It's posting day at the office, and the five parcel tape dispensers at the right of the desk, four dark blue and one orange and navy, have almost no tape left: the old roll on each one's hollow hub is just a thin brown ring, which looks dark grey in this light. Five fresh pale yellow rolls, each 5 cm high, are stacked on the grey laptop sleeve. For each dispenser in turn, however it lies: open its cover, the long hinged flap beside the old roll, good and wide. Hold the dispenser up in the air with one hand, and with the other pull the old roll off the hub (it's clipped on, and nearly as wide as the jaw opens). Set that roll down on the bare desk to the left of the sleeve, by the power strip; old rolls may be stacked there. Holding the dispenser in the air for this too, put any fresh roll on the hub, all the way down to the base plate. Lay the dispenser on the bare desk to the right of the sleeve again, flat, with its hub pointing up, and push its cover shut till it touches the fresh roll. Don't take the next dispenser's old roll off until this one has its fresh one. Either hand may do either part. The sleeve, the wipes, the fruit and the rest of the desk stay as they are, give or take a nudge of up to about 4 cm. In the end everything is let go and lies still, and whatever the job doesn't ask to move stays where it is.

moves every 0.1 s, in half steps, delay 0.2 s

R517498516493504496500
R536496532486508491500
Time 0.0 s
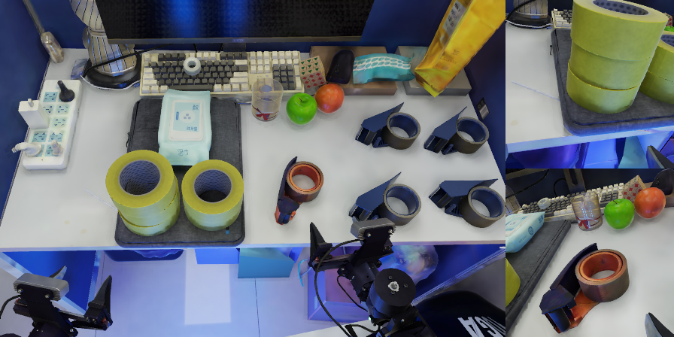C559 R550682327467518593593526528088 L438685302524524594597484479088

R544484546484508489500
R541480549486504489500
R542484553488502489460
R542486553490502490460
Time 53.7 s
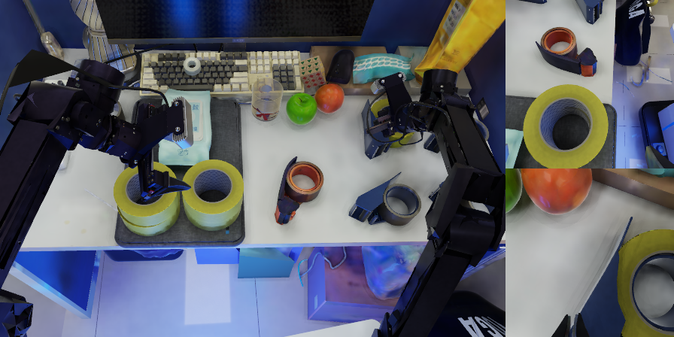C559 R586689393474579555591501541000 L482650337572569509513500401087

R528498434504516499500
R527496436504516499500
R526500434504518499500
R526500434504518499500
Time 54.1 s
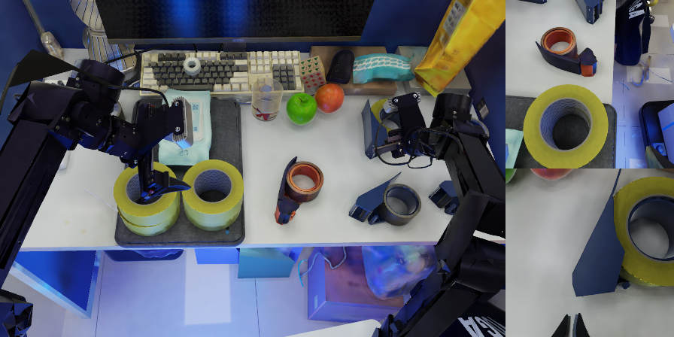C559 R590689379480578559595501531000 L482650337572569509513500401087

R526502434504518499500
R526502434504518499500
R523502435504518501500
R516502460504512501500
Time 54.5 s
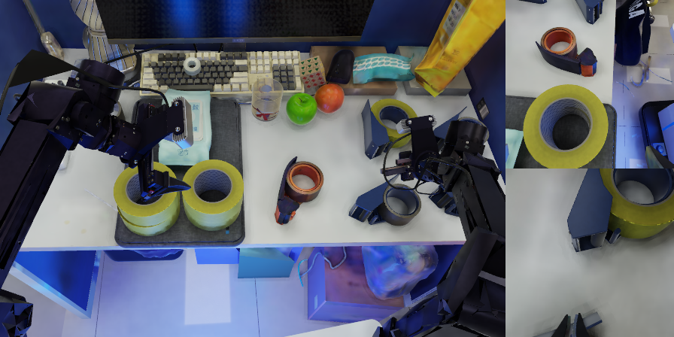C559 R594689365487577562598501520000 L482650337572569509513500401087

R515502468504510499500
R513502468504510499500
R513502466502510500500
R511502474502508500500
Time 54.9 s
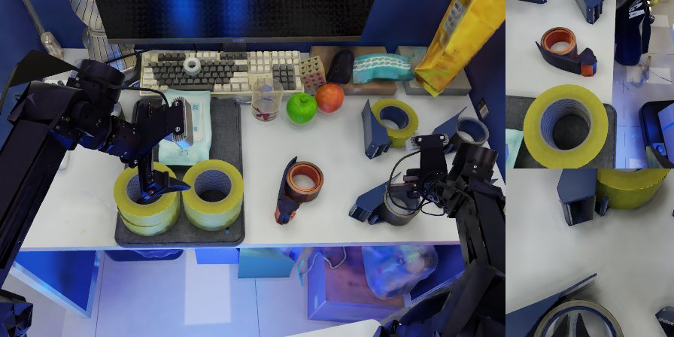C559 R597689356491576565599500513000 L482650337572569509513500401087

R509504477502508500500
R508504481502506500500
R507504485
R507504487502504500500
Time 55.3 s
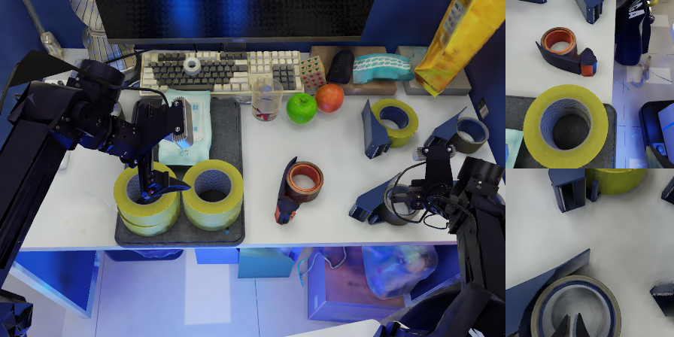C559 R598689351494575566600500508000 L482650337572569509513500401087

R504502489
R504502489502504500500
R504502491
R503502496
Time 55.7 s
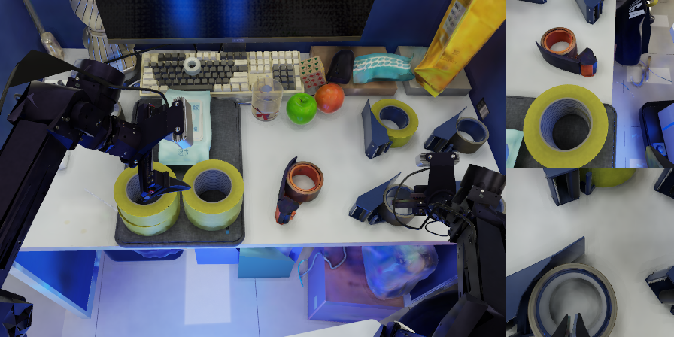C559 R599689348496575567600500505000 L482650337572569509513500401087

hold
R500504500
R500504500
R502504502
R502504502
hold
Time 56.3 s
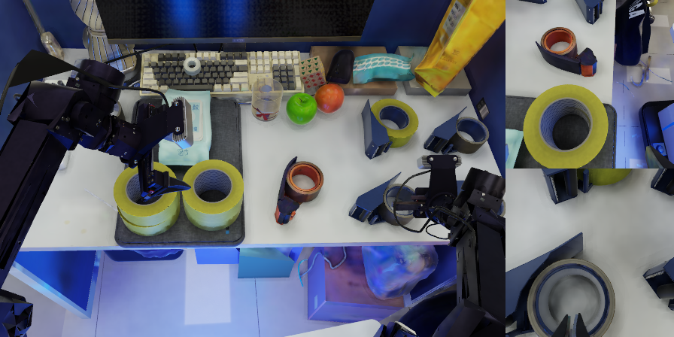C559 R599689347497574567600500505000 L482650337572569509513500401087

hold
hold
hold
hold
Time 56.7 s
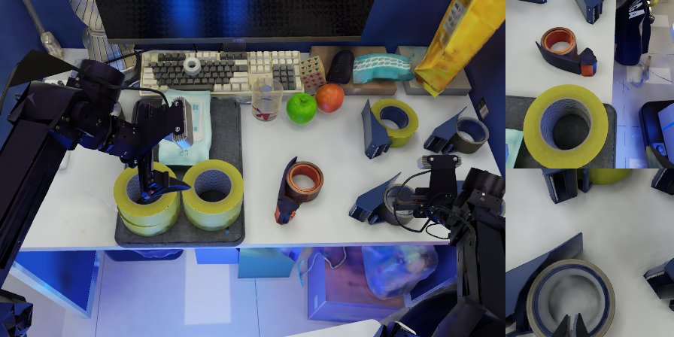C559 R599689348497574567600500505000 L482650337572569509513500401087

R498506522
R497514544
R498516563500504498500
R503516568502506498500
R506524562502506498500
R507530555502506498500
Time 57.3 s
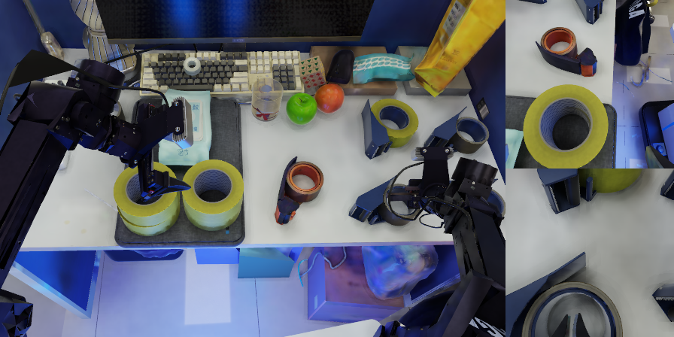C559 R598693357496575566600501505000 L482650337572569509513500401087

R507534534
R509534518
R500532512501500496500
R494534511
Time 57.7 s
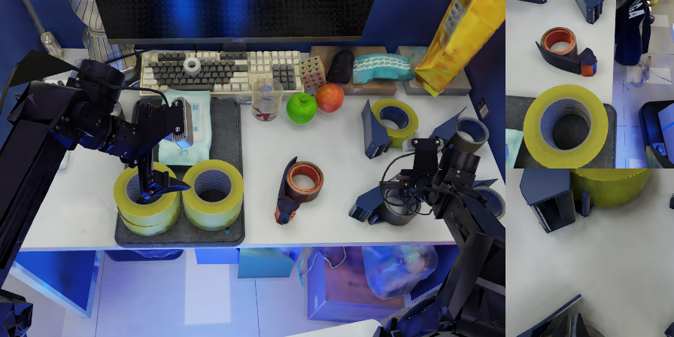C559 R599700364496574567600502504000 L482650337572569509513500401087

R474518525500492498500
R460508535500486498500
R448502534498482500500
R445498532500480498500
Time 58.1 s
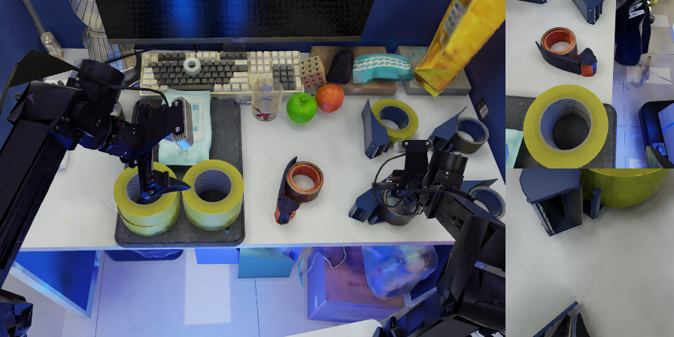C559 R594704368493574567600501509000 L482650337572569509513500401087

R440498525500480498500
R433500519500480500500
R440500512500482500500
R448500506500484500500
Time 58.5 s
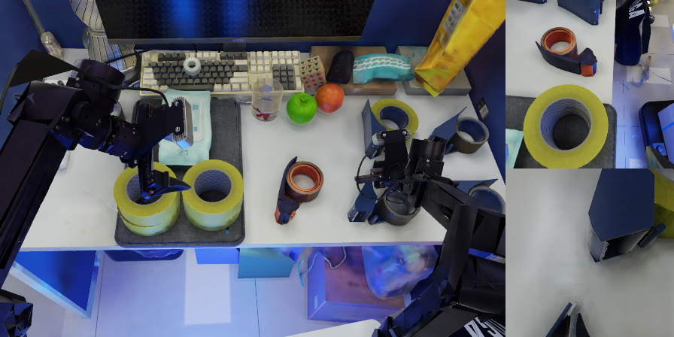C559 R583704373485574565598501521000 L482650337572569509513500401087

R475470501500490500500
R498440498
R510442469504500499500
R514464442504500501500
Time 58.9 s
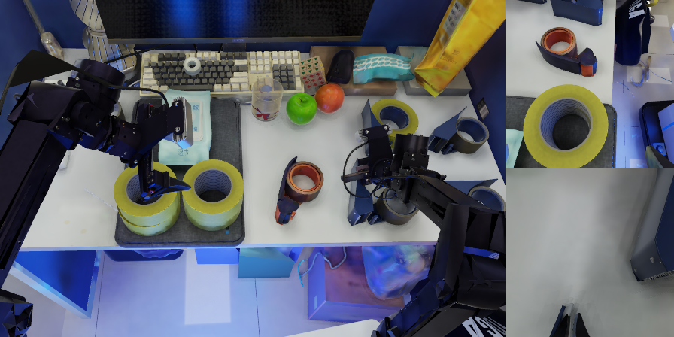C559 R577700374480574564596501528000 L482650337572569509513500401087

R511488425504500503500
R509492426508498502500
R504494429510498502540
R502492431512498502540
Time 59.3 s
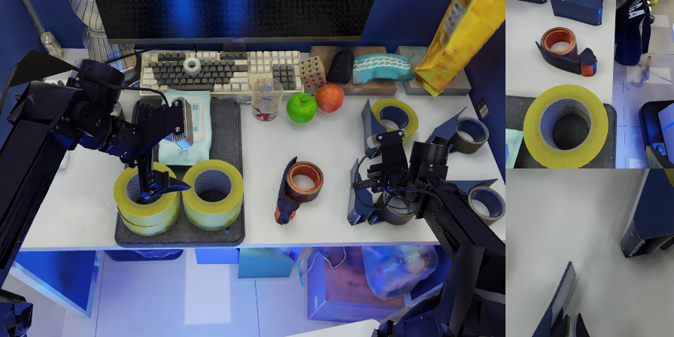C559 R579695362480571567596502527000 L482650337572569509513500401087

R493490431514498503540
R486488436514498503531
R489490461510498500518
R488478461506498499507
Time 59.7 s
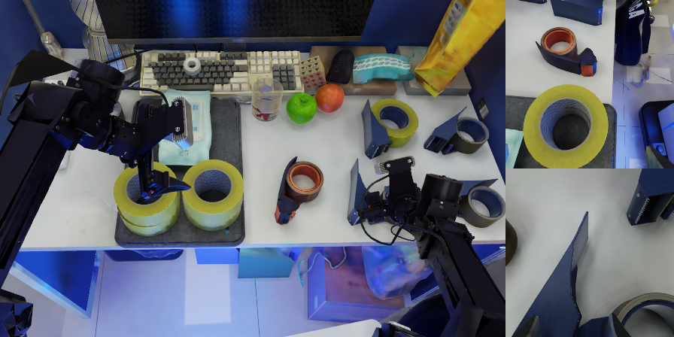C559 R578694348478565573596502528052 L482650337572569509513500401087

R484466450504500501500
R484462448
R489470455
R493484474
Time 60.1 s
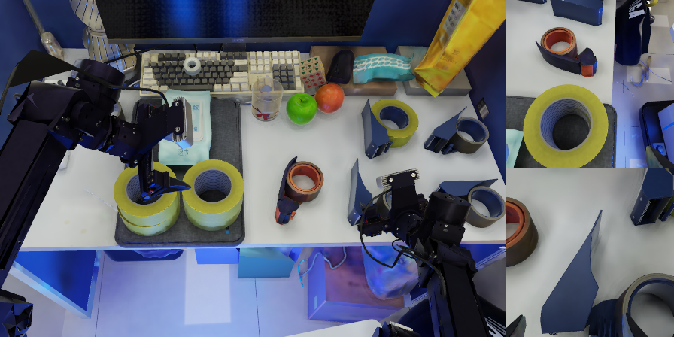C559 R576687340478561576596500528059 L482650337572569509513500401087

R496494489
hold
hold
hold
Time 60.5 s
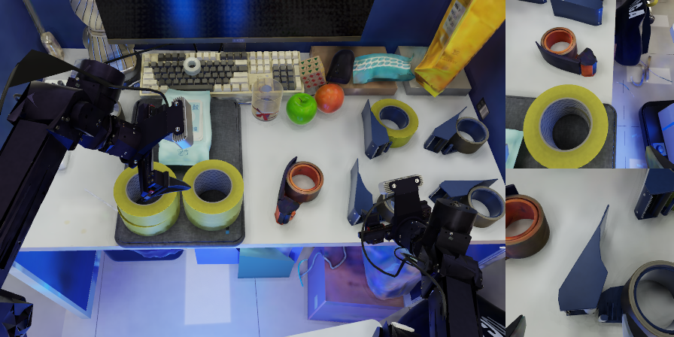C559 R575686337478562575596501528059 L482650337572569509513500401087

hold
hold
hold
hold
hold
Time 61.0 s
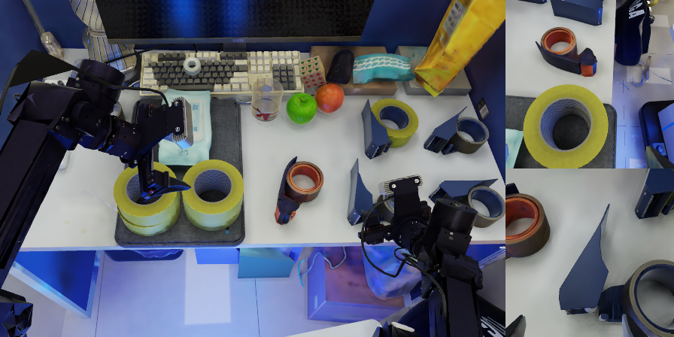C559 R575685337478563575596501528059 L482650337572569509513500401087

R499526506500496500500
R496552511498490500500
R494562517500492500500
R494550519502494498500
R496538520505496497500
R500522512
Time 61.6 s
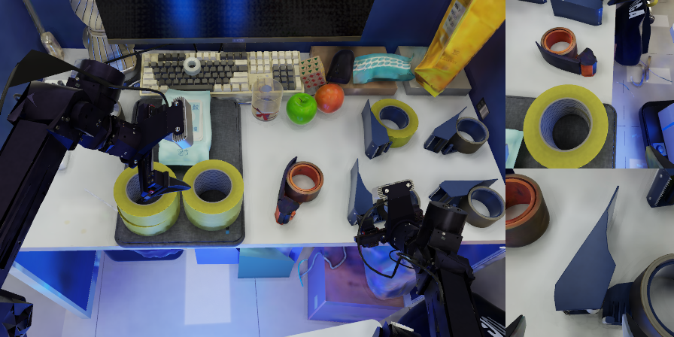C559 R575696339474564572595502532059 L482650337572569509513500401087

R500518512
R500520512
R500522510
R502516511
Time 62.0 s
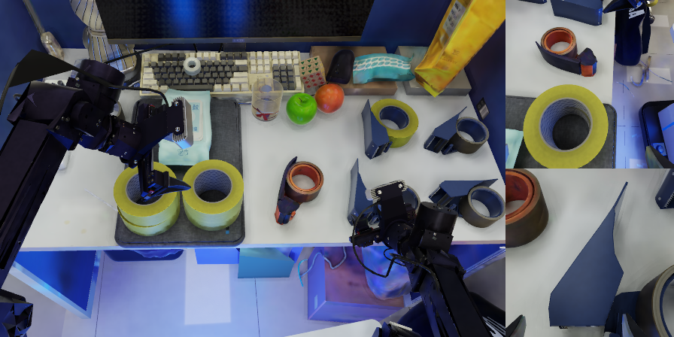C559 R574700341473563573594501535059 L482650337572569509513500401087

R502514509
R500514508
R500516508
R500516508
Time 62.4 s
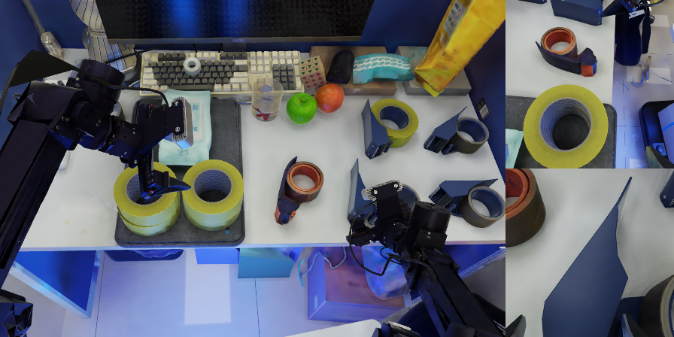C559 R573702343473563573594500535059 L482650337572569509513500401087

R503512507
R504506503500504500460
R504504501500504500460
R502504500500502500460
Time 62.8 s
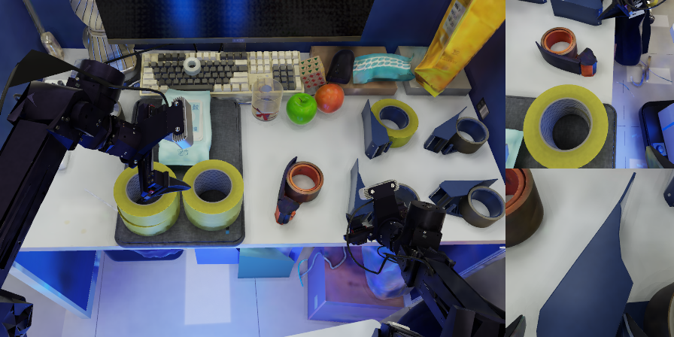C559 R573704344473563573594500534046 L482650337572569509513500401087

R502502500500502500460
R502502500500502500460
R502504498500502500460
hold
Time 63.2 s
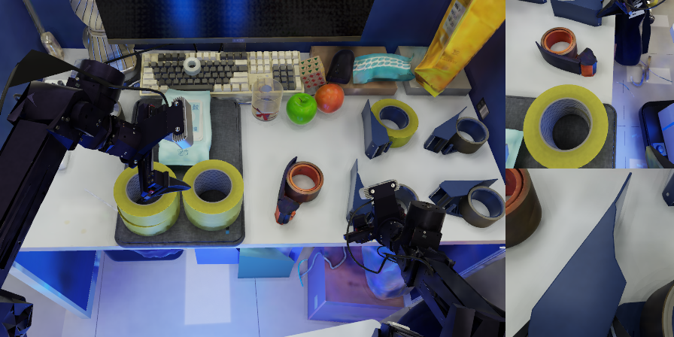C559 R573704344473563573594501534041 L482650337572569509513500401087

hold
hold
hold
R500490498502500500490
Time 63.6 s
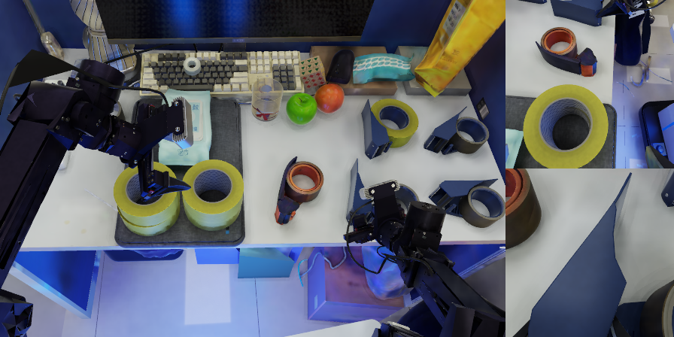C559 R573704344474562574594500534041 L482650337572569509513500401087

R501478496506500501490
R500456492515496505490
R497436493527492509490
R479430492523476509490
R464434489513460505490
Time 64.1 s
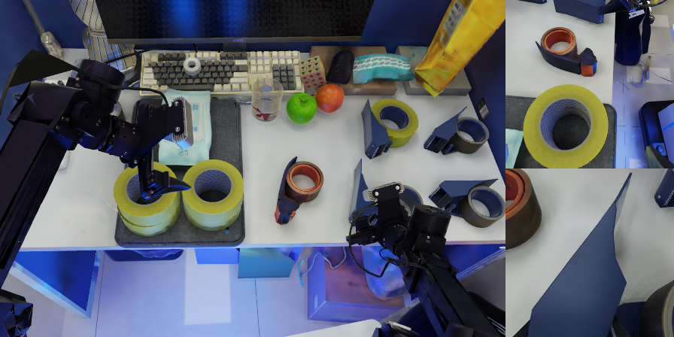C559 R574699342473557577595501532041 L482650337572569509513500401087

R454436487508452502490
R450438484508450500490
R444442483508450502490
R438444481508448502490
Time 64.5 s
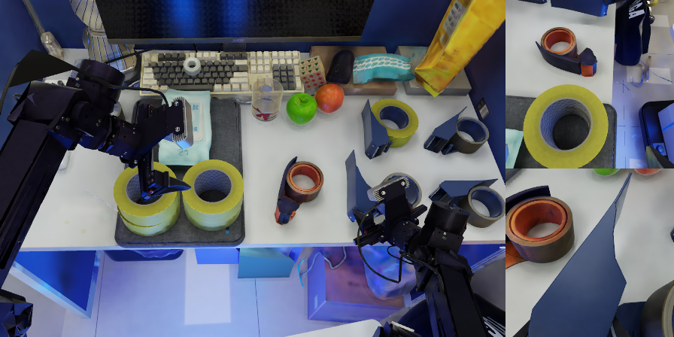C559 R568689340455554571585501553041 L482650337572569509513500401087

R433446480508448502490
R427448479507448504490
R422452480507450504490
R420454480507452506490
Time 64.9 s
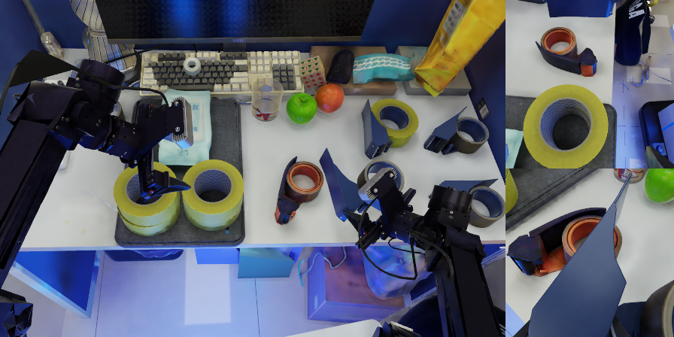C559 R558682337438555556566500575041 L482650337572569509513500401087

R420454480507454506490
R420456480507454507490
R418460481507456507490
R418462481507456507490
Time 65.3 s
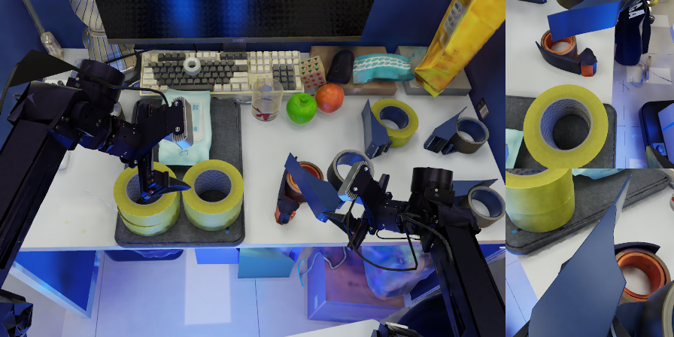C559 R545677334425555537544499590041 L482650337572569509513500401087

R418462481507456507490
R420464480507458507490
R418466479504458509490
R418466479504458509490
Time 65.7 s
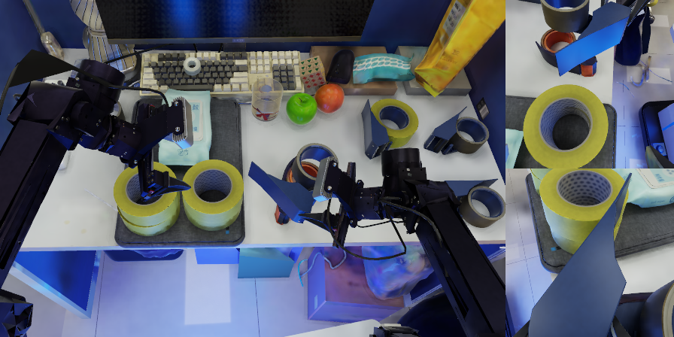C559 R531673331419556518519497598041 L482650337572569509513500401087

R418468479504456509490
R421468478502456509490
R421470476502454511490
R422468474502454511490
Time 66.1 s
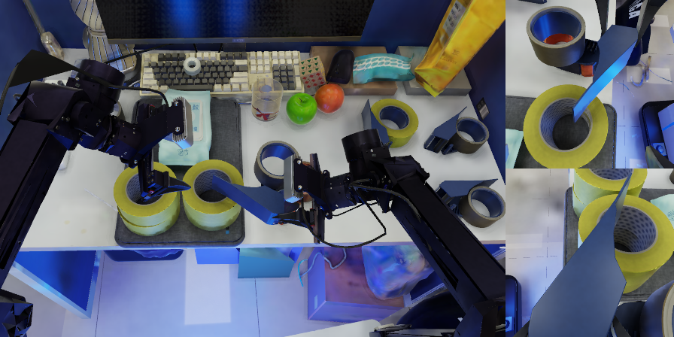C559 R517671329417556497494496600041 L482650337572569509513500401087

R422470472500454510490
R424468472500454510490
R432470472500454510490 L485498505500496502500
R442470474498460510490 L472498509500494502500
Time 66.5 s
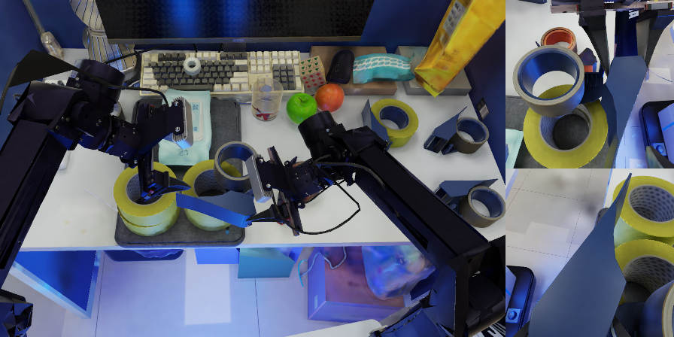C559 R503670326422557475467496594041 L482650337572569509513500401087

R462474478496472511490 L474498509
R473474480496480511490 L476500507502496502500
R479474483496484511490 L476500505502496500500
R478474485496486511490 L474500505500494502500
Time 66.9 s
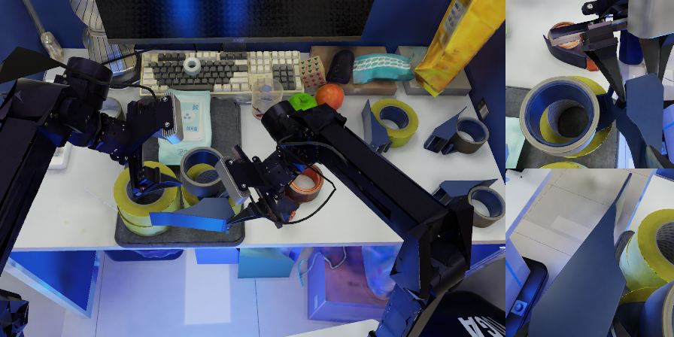C559 R496669324428558461450496586041 L478650339571569512517499401087

R481474484496488511490 L478498508
R482474486496490511490 L483498505502496500500
R486474487496494511490 L489500502
R488476489494494509490 L489500504
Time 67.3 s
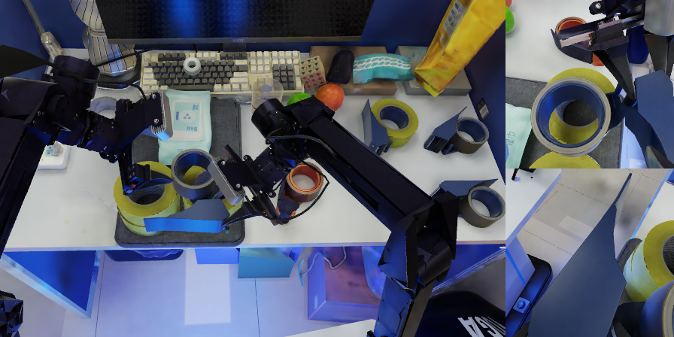C559 R494668323431558456444495582041 L474650340571570514520499402087

R486476489494494509490 L487498505502498500500
R484476487496492509490 L485496505
R486476487496494509490 L489498502
R492478490496496509490 L496500501
